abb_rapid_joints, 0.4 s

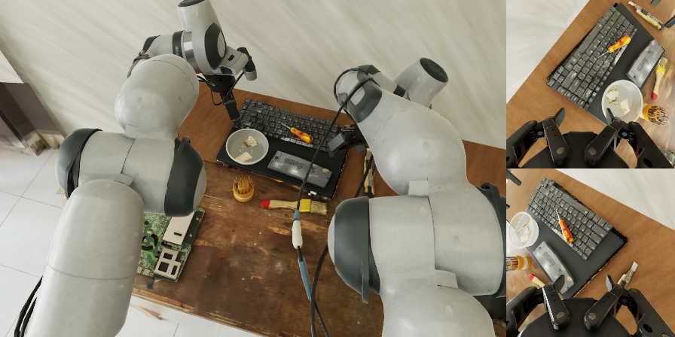R joints 20 46 -18 -86 40 125 -52, 703 -97 68, -1 32 -95, 55 -79 -27, 89. L joints 0 60 8 -56 -23 108 72, 754 229 67, -9 -27 -96, -85 -48 22, 88. Camera 71 -8 941, 51 13 -85, 26 -97 0
T_ROB_R: MoveAbsJ [19.6,46.0,-18.3,-85.6,39.6,124.6,-52.0], vmax, fine, tool0;
T_ROB_R: g_MoveTo 88.9;
T_ROB_L: MoveAbsJ [0.5,60.3,8.1,-56.2,-23.1,107.9,72.1], vmax, fine, tool0;
T_ROB_L: g_MoveTo 88.3;

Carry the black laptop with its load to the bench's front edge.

T_ROB_R: MoveAbsJ [20.1,46.3,-19.2,-86.0,43.9,123.4,-37.0], vmax, fine, tool0;
T_ROB_R: g_MoveTo 88.7;
T_ROB_L: MoveAbsJ [2.1,56.0,5.9,-64.4,-21.5,113.7,90.5], vmax, fine, tool0;
T_ROB_L: g_MoveTo 88.2;
